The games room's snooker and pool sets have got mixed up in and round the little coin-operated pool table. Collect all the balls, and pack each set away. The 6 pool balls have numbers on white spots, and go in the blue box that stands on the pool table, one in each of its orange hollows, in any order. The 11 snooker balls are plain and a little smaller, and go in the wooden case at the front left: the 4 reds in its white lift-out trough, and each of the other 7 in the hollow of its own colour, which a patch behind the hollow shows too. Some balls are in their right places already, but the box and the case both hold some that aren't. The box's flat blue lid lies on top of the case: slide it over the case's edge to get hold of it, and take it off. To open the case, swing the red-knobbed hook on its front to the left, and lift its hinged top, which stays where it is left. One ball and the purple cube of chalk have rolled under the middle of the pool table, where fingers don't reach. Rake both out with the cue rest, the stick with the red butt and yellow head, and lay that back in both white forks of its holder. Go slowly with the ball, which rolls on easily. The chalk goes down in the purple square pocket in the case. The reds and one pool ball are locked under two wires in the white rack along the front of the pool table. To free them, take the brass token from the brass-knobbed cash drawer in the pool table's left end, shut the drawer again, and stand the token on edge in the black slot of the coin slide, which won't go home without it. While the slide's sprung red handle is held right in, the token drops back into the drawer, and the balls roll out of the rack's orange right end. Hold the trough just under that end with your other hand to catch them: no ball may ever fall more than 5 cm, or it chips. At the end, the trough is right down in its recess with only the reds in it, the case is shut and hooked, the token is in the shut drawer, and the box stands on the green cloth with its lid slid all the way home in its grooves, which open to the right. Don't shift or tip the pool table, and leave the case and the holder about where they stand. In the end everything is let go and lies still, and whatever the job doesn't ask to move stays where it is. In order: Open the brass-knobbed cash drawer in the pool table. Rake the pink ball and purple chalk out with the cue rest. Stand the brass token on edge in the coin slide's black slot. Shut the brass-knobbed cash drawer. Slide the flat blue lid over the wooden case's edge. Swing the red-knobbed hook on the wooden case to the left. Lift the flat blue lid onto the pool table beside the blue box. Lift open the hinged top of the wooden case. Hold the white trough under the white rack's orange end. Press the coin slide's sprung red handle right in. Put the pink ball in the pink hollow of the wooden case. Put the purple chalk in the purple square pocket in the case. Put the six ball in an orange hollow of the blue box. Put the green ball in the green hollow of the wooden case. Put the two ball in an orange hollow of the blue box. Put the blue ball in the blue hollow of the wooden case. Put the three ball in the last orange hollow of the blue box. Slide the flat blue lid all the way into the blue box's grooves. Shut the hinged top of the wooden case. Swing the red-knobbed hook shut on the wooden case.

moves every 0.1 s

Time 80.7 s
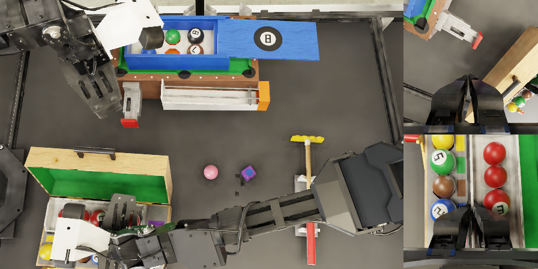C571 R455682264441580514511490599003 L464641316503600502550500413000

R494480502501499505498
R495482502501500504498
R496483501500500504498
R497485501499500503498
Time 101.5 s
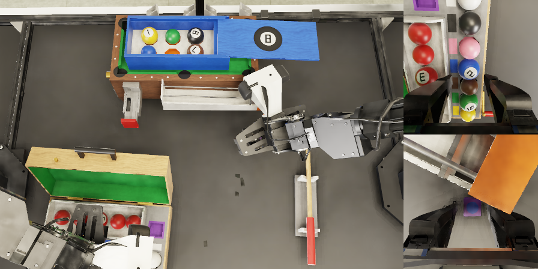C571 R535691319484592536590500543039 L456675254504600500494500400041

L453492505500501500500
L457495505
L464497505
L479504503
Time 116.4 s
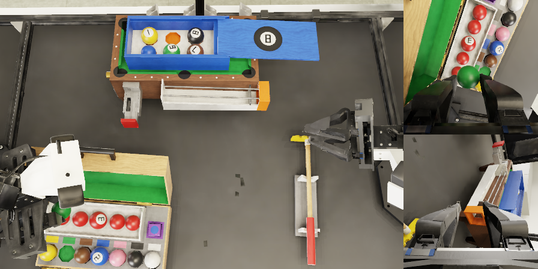C571 R552655306409538515468411531030 L447652269520598498524493403028

R529509539512503506500 L482538468503521510490
R530509543513503504500 L479544463504525513490
R526510539508506502500 L483534469503520511490
R526511542503503504500 L488535479502514508490
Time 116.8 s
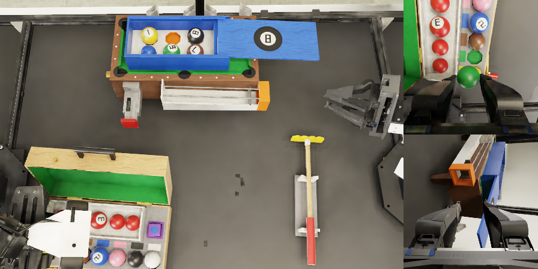C571 R561655320407528525475404514030 L441664258509600498500498400028

R526510545502498505500 L491541485502510506490
R532505564499496513500 L493547489502507504490
R530503566498490518500 L495546493501504503490
R522503553500484521500 L498538498
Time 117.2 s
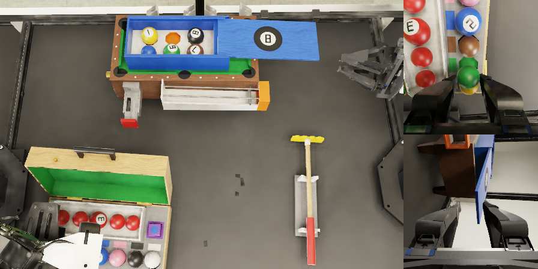C571 R571655341403514518487401506030 L440678255505600499493500400028

R517503543504481522500 L498530500
R501503527503485516500 L498519500
R488502517502491511500 L498510500
R477501506500496506500 L498505500
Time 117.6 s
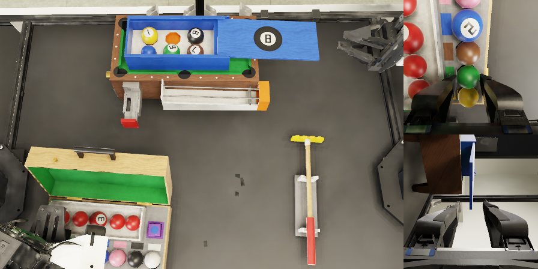C571 R571655351400496502504400498030 L440683255505600499493500400028

R471501501498498503500 L497504501
R480502500497500502500 L497504501
R491504500497500501500 L497504501
R499505501496501501500 L498503500
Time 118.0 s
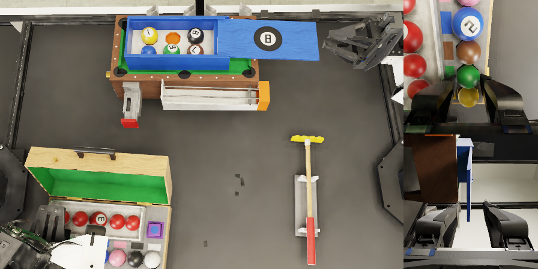C571 R565655351400495500505400498030 L439684255504600500493500400028

R501504501497501501500 L499502500
R501504501497501500500
R501504501497501500500
R501503500497501501500
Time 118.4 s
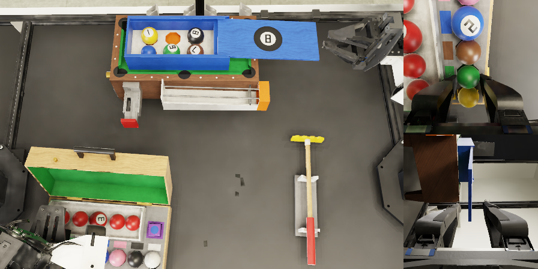C571 R565655351400495500505400498030 L439684255504600500493500400028

R501502500
hold
hold
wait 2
L501500500500500500514
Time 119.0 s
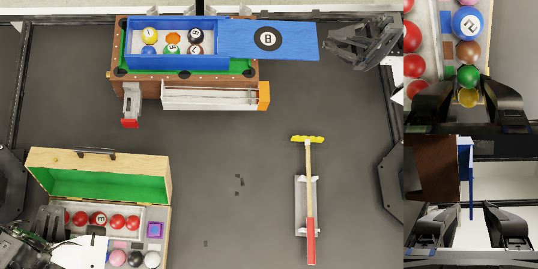C571 R565656351400494501506400500030 L439684255504600500493500400029

L501500500500500499514
L500500500500500500512
hold
hold
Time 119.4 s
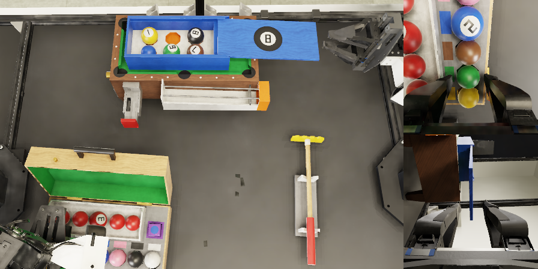C571 R565656351400494501506400500030 L439684255504600500493500400041

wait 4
L500488500
L501477500
L506474499
L512477498499500498500
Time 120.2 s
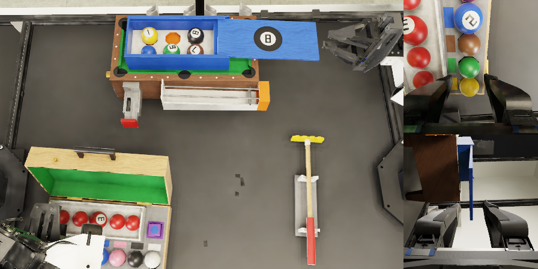C571 R565656351400494501506400500030 L439678255503600500493500400041

L525482497
L537486497
L541489497
L539491497
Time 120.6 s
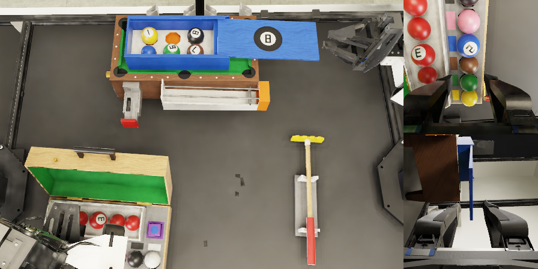C571 R565656351400494501506400500030 L449674254504600500492500400041

L528499498
L517507499
L509506499
L506501499
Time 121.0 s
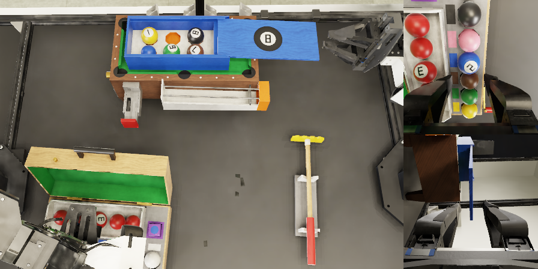C571 R565656351400494501506400500030 L455676254503600500493500400041

L504499499
L504498499
L504498499
L504498499
L503499500
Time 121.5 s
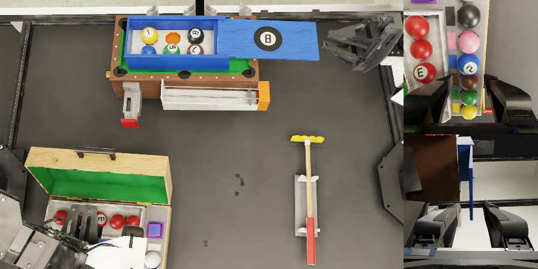C571 R565656351400494501506400500030 L455676254504600499493500400041

L502499500
hold
hold
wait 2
L500510500501501501500
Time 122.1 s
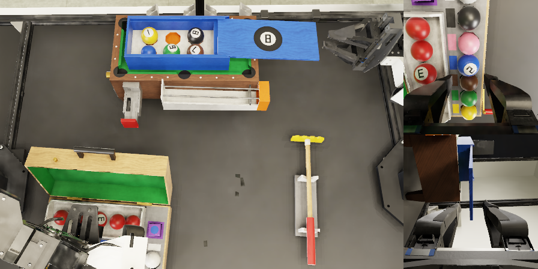C571 R565656351400494501506400500030 L456676253504600499493500400041

L500520500
L500524501
L497525502
L495517502
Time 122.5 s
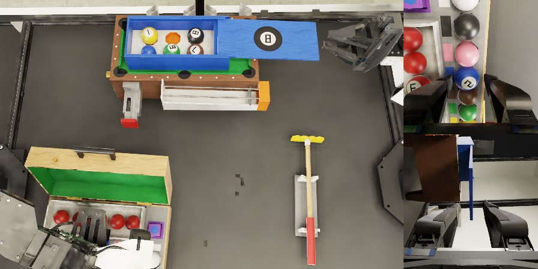C571 R565656351400494501506400500030 L457683253505600499492500400041

L495509503
L495505503
L495504503
L495504503
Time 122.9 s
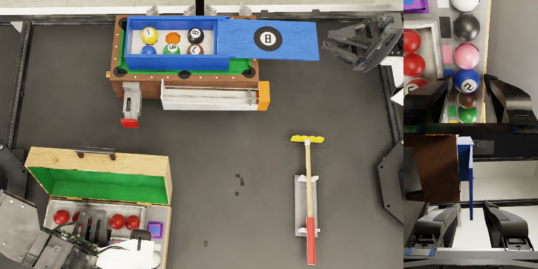C571 R565656351400494501506400500030 L457684253505600499492500400041

L495503503
L496502502
L498501501
hold
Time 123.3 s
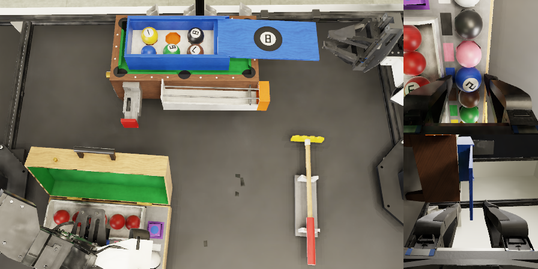C571 R565656351400494501506400500030 L456684254504600500492500400041

hold
L499500500500500500460
L499500500500500500460
L500500500500500499469
